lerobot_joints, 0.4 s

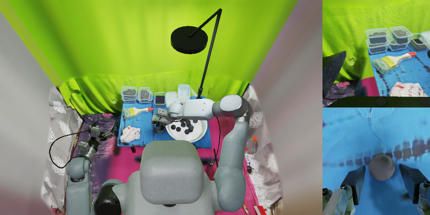R joints 41 73 -104 88 84 -23 -20, 482 54 24, 5 42 -91, 99 -13 -1, 48. L joints 99 -62 -73 -135 -39 34 25, 423 327 248, 93 -26 -26, -27 -96 -1, 101. Camera -104 22 1216, 54 -1 -84, -3 -100 -1
{"right_j1.pos": 40.7, "right_j2.pos": 72.9, "right_j3.pos": -103.8, "right_j4.pos": 87.8, "right_j5.pos": 84.3, "right_j6.pos": -22.8, "right_j7.pos": -19.7, "right_grip.pos": 47, "left_j1.pos": 99.3, "left_j2.pos": -62.4, "left_j3.pos": -72.7, "left_j4.pos": -134.7, "left_j5.pos": -39.0, "left_j6.pos": 34.3, "left_j7.pos": 25.0, "left_grip.pos": 100}

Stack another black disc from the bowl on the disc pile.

{"right_j1.pos": 43.2, "right_j2.pos": 71.9, "right_j3.pos": -103.4, "right_j4.pos": 89.0, "right_j5.pos": 85.0, "right_j6.pos": -24.0, "right_j7.pos": -20.8, "right_grip.pos": 47, "left_j1.pos": 99.3, "left_j2.pos": -62.4, "left_j3.pos": -72.7, "left_j4.pos": -134.7, "left_j5.pos": -39.0, "left_j6.pos": 34.3, "left_j7.pos": 25.0, "left_grip.pos": 100}
